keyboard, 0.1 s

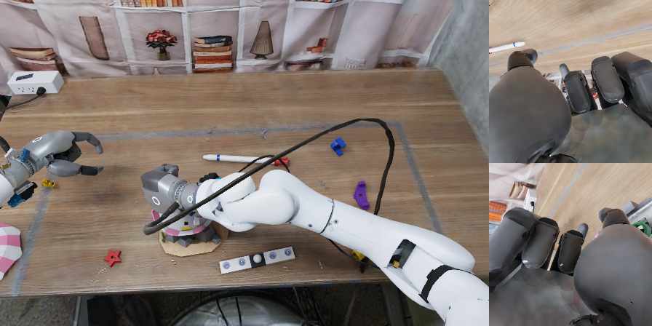R -170 739 453, -1 56 83, 100 6 -3, 24, tips -47 -147 232, -45 -179 232, -14 -138 140, 5 -143 133, 21 -150 124. L -351 721 506, 49 86 13, -26 0 97, 39, tips -68 144 222, -67 192 222, -32 150 130, -10 154 129, 2 168 110. Camera 875, 0 82 57, 100 0 0

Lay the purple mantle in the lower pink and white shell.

R> d13 r5 w1 k1 e2 j1 z10 thumb -1 2 0 index -1 -2 1
